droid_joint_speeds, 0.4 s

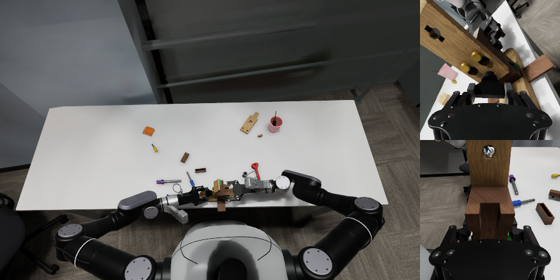R joints 62 57 -107 -97 54 -27 33, 304 -31 86, -1 97 -25, 100 1 0, 48. L joints -62 66 115 -105 5 -33 13, 302 60 75, 23 -95 -21, -69 0 -72, 38. Camera 59 29 1159, 43 0 -90, -5 -100 -2

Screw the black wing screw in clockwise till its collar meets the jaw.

[0.00, 0.00, 0.00, 0.00, 0.00, 0.00, 0.00, 0.93, -0.01, 0.00, 0.00, 0.00, -0.02, -0.01, -0.03, 0.22]
